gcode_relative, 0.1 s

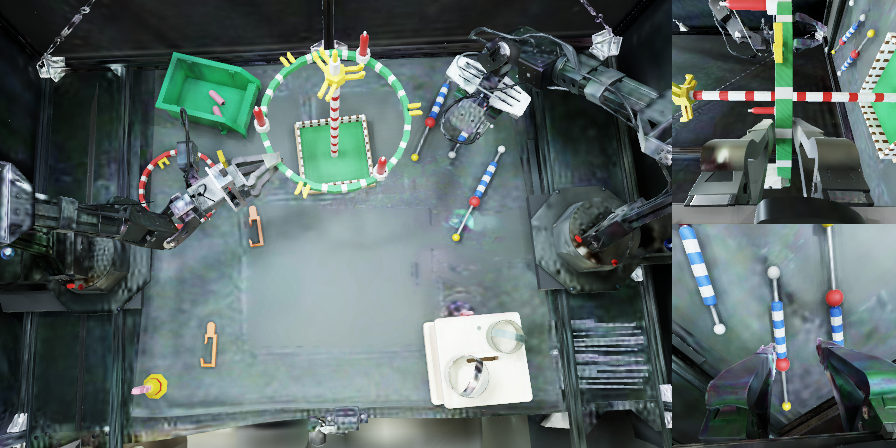R 252 -264 106, -7 8 -99, 58 82 2, 33. L 132 104 193, 56 -83 1, -1 -1 -100, 14. Camera -165 19 1052, 21 -1 -98, -4 -100 0

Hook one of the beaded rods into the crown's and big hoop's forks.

T1 G91 G1 X3.3 Y-2.9 Z-4.3 A-0.5 B-0.7 C0.2 S35.4
T2 G91 G1 X0.0 Y0.0 Z0.0 A0.0 B0.0 C0.0 S0.0
